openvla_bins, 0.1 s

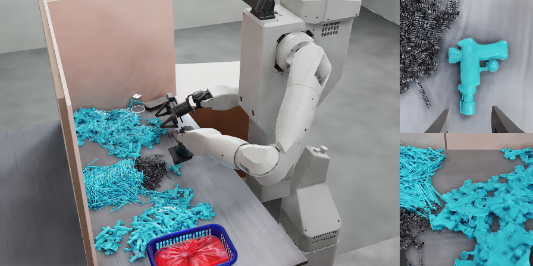R -181 -58 2136, -89 46 -4, -32 -55 77, 89. L -92 122 1990, -23 53 82, 86 -28 42, 30. Camera 1298, 0 -83 -56

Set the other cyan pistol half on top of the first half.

128 128 128 128 128 128 253 128 128 128 128 128 128 86
